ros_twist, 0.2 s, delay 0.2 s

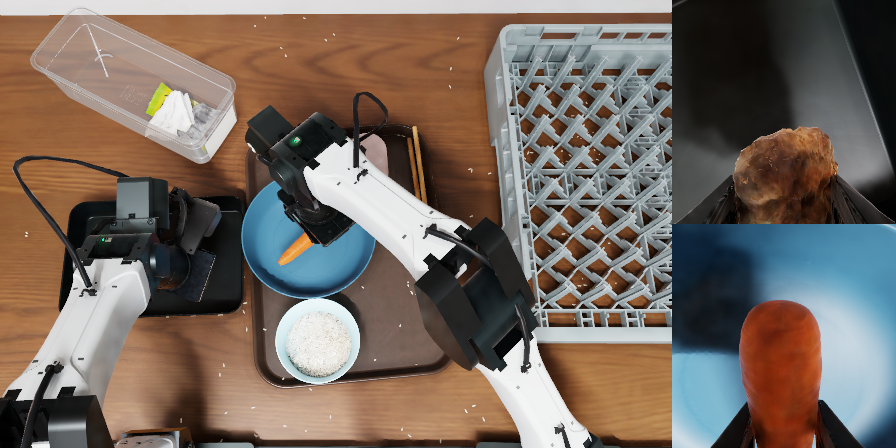R 337 62 57, -3 -2 -100, -75 -66 3, 25. L 274 246 57, 23 -9 -97, -35 -94 0, 36. Camera 49 30 889, 33 1 -94, 0 -100 -1

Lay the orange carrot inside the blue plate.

right_twist: {linear: {x: 0.004, y: 0.003, z: -0.030}, angular: {x: 0.00, y: 0.00, z: 0.00}}
right_gripper: {position: 0.000}
left_twist: {linear: {x: -0.001, y: 0.000, z: -0.033}, angular: {x: 0.00, y: 0.00, z: 0.00}}
left_gripper: {position: 0.000}
